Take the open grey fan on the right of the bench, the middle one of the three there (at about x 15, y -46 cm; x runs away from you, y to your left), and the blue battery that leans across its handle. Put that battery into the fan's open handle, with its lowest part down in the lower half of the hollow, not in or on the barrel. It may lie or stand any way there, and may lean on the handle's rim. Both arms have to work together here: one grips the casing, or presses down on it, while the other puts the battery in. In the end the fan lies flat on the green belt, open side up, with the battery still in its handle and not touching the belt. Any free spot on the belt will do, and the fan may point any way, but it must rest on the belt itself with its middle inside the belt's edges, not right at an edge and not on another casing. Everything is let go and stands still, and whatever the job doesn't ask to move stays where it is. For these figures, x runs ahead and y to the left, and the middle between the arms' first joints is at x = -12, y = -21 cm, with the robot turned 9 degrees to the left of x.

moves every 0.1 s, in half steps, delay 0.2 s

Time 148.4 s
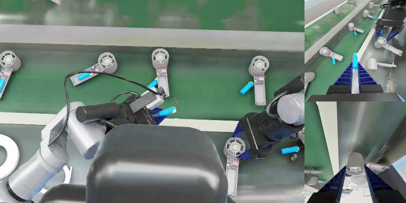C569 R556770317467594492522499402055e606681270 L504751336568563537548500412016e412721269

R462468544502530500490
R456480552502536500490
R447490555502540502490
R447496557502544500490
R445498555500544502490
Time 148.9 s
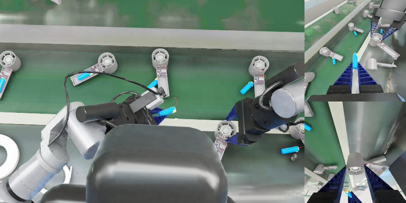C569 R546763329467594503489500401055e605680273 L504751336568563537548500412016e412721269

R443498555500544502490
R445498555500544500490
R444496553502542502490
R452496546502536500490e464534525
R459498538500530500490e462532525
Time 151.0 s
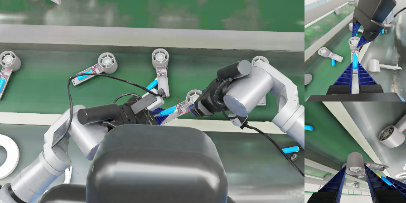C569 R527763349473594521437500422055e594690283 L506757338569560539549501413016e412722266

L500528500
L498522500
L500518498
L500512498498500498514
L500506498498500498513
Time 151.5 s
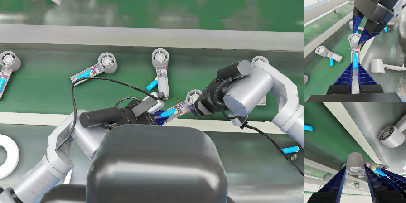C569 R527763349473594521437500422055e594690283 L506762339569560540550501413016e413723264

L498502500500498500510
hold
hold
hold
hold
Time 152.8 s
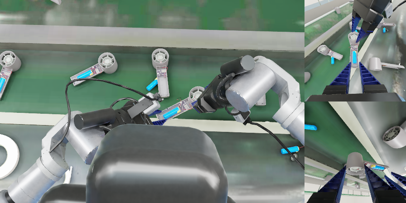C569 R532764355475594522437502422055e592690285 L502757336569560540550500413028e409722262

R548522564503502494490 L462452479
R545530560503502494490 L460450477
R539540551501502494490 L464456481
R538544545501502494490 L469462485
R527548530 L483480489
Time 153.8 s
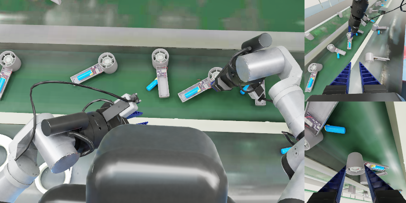C569 R547781376482595526437510423055e579693294 L491742329569559541550501413028e398717259

R500512498500500500523
R500506500502500500523
R500504498500500500519
R500504496
hold
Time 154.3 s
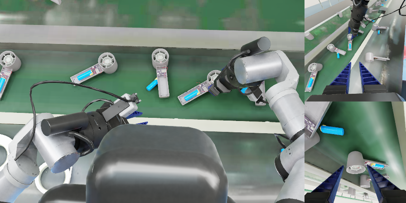C569 R547783376482595527437510423076e578695294 L491742329569560540550500413028e398717259

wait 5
R502482498
R502464498
R504444502
R500430502
R500420502
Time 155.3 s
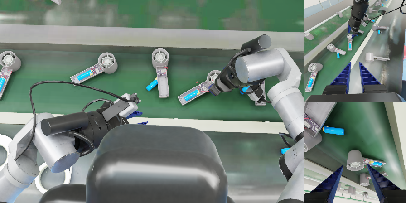C569 R548777375483595525437509423076e581693293 L491742330569560540550500413028e398717259

R500416498
R502422498
R502430498
R500462500
R498488502
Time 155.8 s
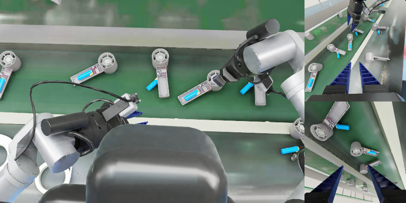C569 R548758374483595526437509423076e587687293 L491742330569560540550500413028e398717259

R500500498
hold
hold
hold
hold
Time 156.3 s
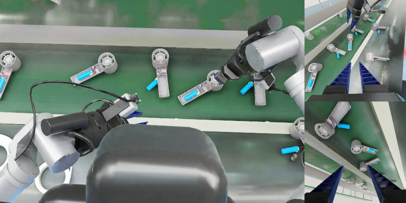C569 R548756374483595526437510423076e588685293 L491742330569560540550500413028e398717259

hold
hold
hold
hold
hold
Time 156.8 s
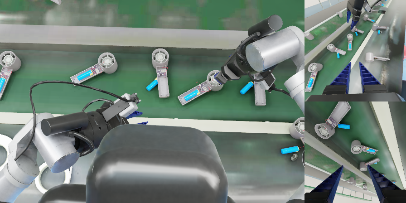C569 R548757374483595526437510423076e588685293 L491742330569560540550500413028e398717259

hold
hold
hold
hold
hold
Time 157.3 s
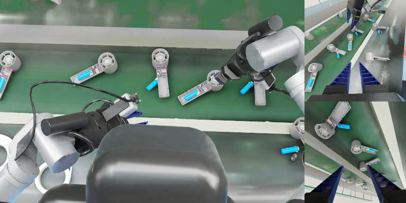C569 R548757374483595526437510423076e588685293 L491742330569560540550500413028e398717259

done
